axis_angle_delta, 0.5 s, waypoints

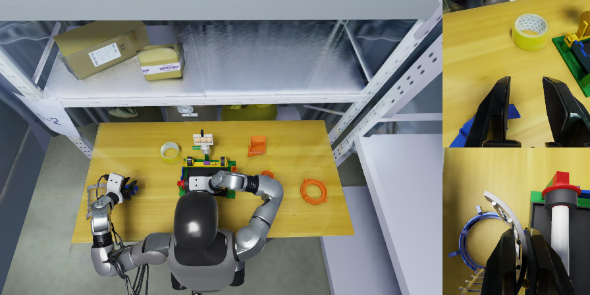R 214 34 165, -2 59 -80, 100 6 1, 8. L 255 299 176, 79 -33 -51, -37 -93 4, 28. Camera -82 -38 1116, 46 -2 -89, 0 -100 2

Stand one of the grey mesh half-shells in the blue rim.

right position: 0.1 -0.1 -1.8; rotation: -0.93 -0.35 0.06 0.3; gripper: 0.0
left position: 0.0 0.0 0.0; rotation: -0.90 -0.34 0.27 0.2; gripper: 2.8
